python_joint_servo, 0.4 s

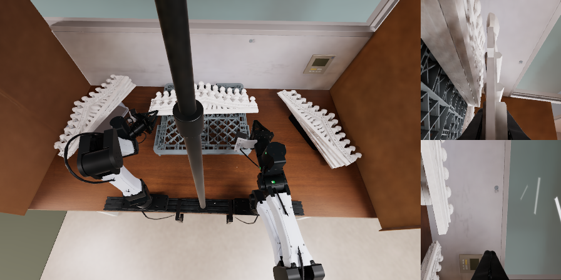R joints 9 24 21 3 1 -89, 269 -209 299, 99 14 0, 0 1 100, 0. L joints 20 93 25 62 53 -91, 384 239 188, 83 -56 -6, 12 7 99, 12. Camera -145 -47 863, 50 2 -86, 5 -100 0
right.servo_j([0.149, 0.420, 0.369, 0.046, 0.013, -1.555])
right.gripper.move(0.000)
left.servo_j([0.357, 1.630, 0.445, 1.075, 0.929, -1.596])
left.gripper.move(0.012)

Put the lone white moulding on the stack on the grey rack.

left.servo_j([0.312, 1.744, 0.592, 1.130, 0.813, -1.581])
left.gripper.move(0.000)
